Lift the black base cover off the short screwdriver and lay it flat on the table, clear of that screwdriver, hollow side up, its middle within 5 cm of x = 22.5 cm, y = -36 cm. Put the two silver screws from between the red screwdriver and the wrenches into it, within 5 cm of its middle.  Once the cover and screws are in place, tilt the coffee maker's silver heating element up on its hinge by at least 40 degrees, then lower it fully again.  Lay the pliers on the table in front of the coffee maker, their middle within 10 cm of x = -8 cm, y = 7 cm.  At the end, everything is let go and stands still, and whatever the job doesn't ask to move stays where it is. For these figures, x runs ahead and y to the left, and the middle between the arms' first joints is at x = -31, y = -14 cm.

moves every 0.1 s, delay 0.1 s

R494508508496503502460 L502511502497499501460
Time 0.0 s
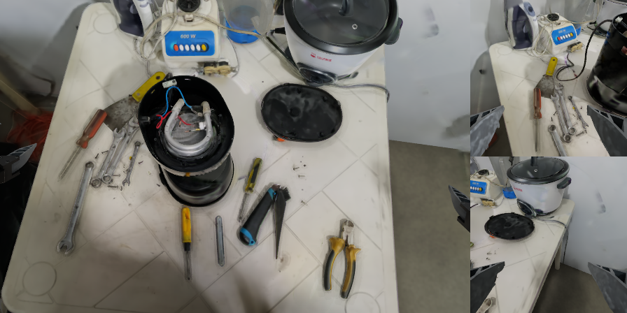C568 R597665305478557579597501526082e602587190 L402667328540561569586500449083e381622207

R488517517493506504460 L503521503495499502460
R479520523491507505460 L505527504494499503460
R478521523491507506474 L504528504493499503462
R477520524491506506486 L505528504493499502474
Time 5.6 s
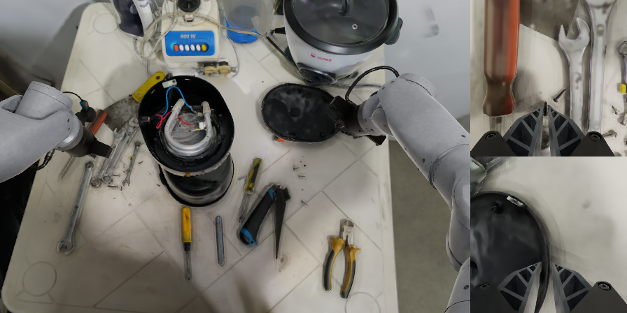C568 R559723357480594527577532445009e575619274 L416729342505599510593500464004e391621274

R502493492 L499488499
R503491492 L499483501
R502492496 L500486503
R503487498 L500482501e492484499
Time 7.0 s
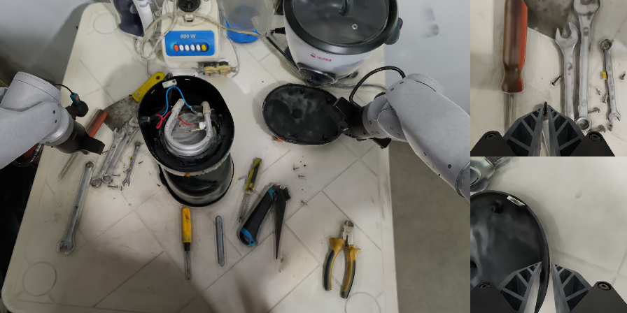C568 R560717353480594527577532445009e583614269 L415718340504599510593500464004e385614272

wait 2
R507499489501506498493 L510499491502501499497
R515498479502511496493 L520499481504503498497
R517499474502511496493 L526499473504504497497
R516499476501510497493 L526498472504504496497
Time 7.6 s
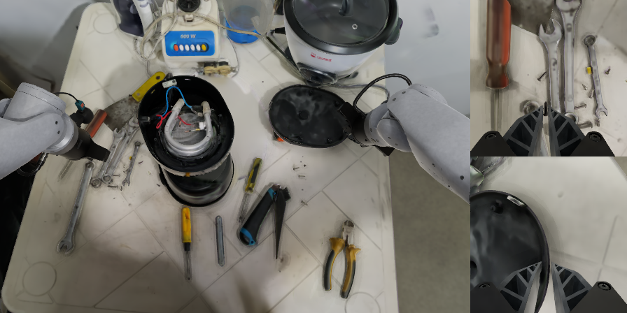C568 R563716349487594531572531438009e587612265 L420718335507599514592499462004e383613269

R513501477501510497493 L525497474504503496497
R513501478501510497493 L524498473504503497497
R512501477501509497493 L525498473504504497497
R513501478501509497493 L525499472504504497497
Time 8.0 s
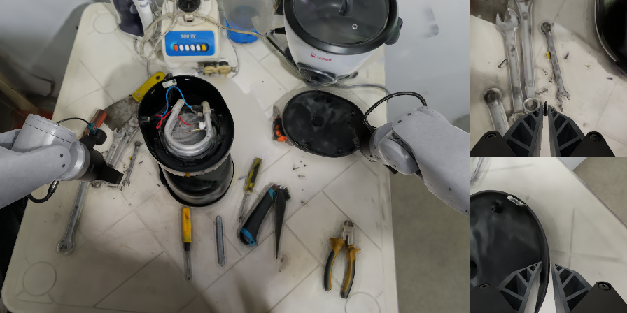C568 R569715341496593535564530429009e594611258 L430717325513597520590497457004e379611263

R514507477501510497493 L524499473504503497497
R516512475501511496493 L525499472504503497497
R512519478500507498493 L525499472504504497497
R508524484 L526499471503504496497
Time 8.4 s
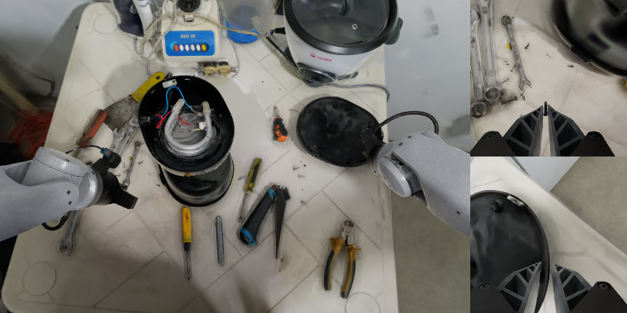C568 R574718333506592538554529421009e597611253 L441716313519595526588496452004e377610259

R505520491 L526499473503504496497
R501514494 L527499474504504497497
R497508497 L529499476504504497497
R498506498 L532499477504504496497
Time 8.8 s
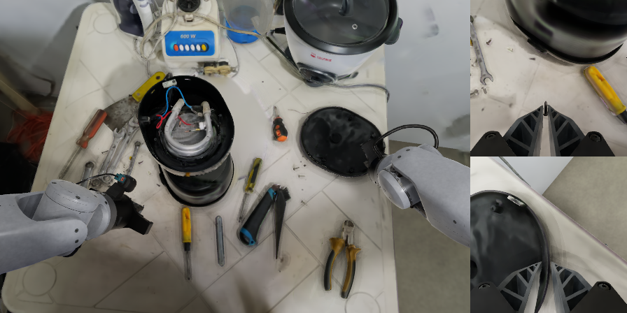C568 R576723331506592538553529420009e597613252 L451715303525592531585495448004e376611257

R498505498499499500514 L534499480504504496497
R499504497499499500513 L535500481504504496497
R499503497499499500510 L537500485504504496497
R499503497 L538500486504504496497
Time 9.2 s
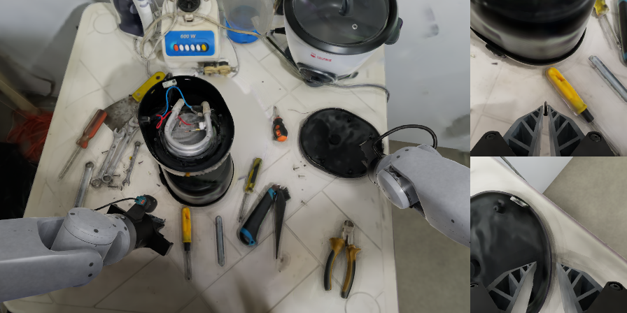C568 R576724331506593537554529421020e597613252 L461714297530589535582494444004e378615257

R499489492 L539499489504504496497e512525500
R498476487 L539500490504504496496e513527499
R500470490502496499508 L539500494504503495497
R502471493504491498508 L539500497504503496497
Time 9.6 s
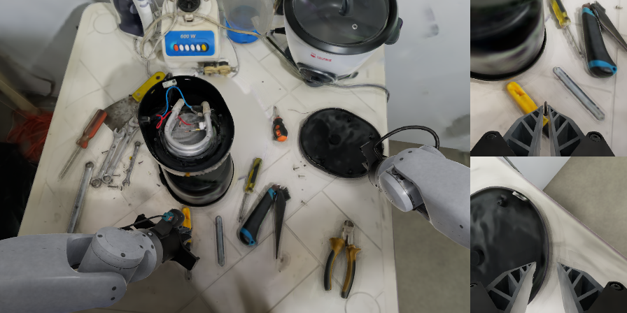C568 R575718328505593537555528422022e599610249 L476714293537585539579493439004e383624258

R502477493505486497505 L538501500504503496497
R503480494506484497500 L539501501504504496497
R503481495506483497500 L537501505505504496497
R503481495506482497500 L537501507505504496497e521522503
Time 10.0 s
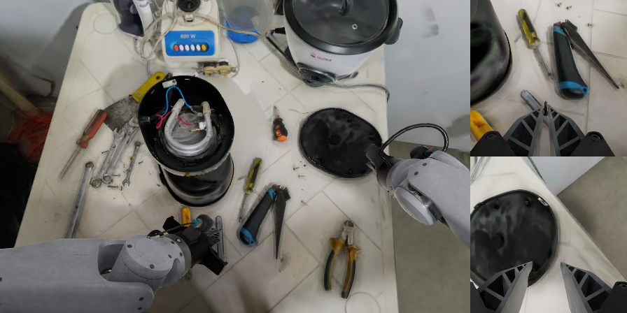C568 R575709326500589545572531437028e603604242 L491714293543580542576493435004e390633261

R503481496506482497500 L536501511504503497497e523522503
R504481495506483497500 L535502513503501498497
R504481496506483497500 L534501518503501499497
R503481495506483497500 L533500520503501499497
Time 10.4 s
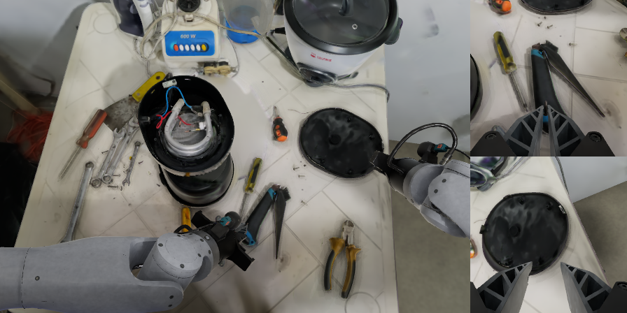C568 R575701325490585552588532465028e606600233 L506715297548576544573494431004e400641263

R503481496506483497500 L531499524503501499497
R503481495506483497500 L530501525503501499497
R504481496506483497500 L528501527
R504481496506483497500 L527500527502501499497
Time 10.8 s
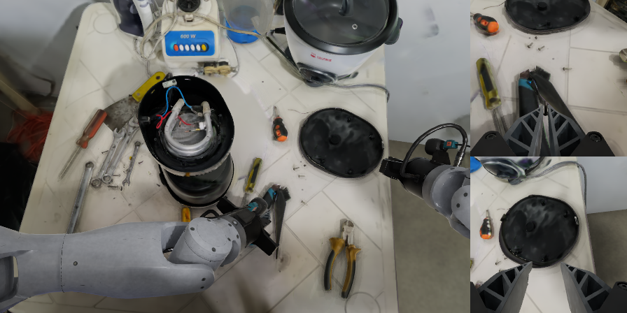C568 R575694324481581555595530489028e608597227 L516715304549574546572495430004e410645267

R504481496506483497500 L527500528503501499497e526508507
R504481496506483497500 L527501528503501499497e527508506
R505480498506483497500 L527501526502501499496
R505480498506483497500 L526501527
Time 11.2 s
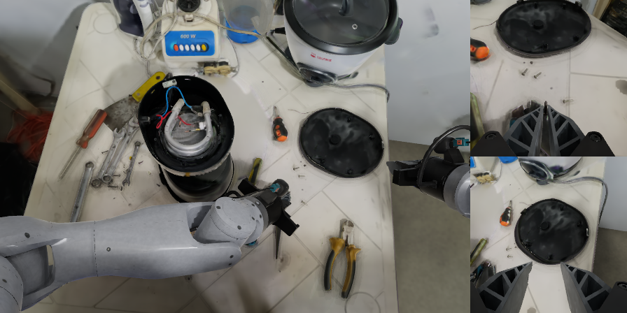C568 R575687321470578555595525517028e608595222 L527716314551572547570496429004e420647270

R505480498507483497500 L527500528503500500497
R504481498507483497500 L527500528503501499497
R504480499507483497500 L528500527503501499497
R504480499507483497500 L526500528
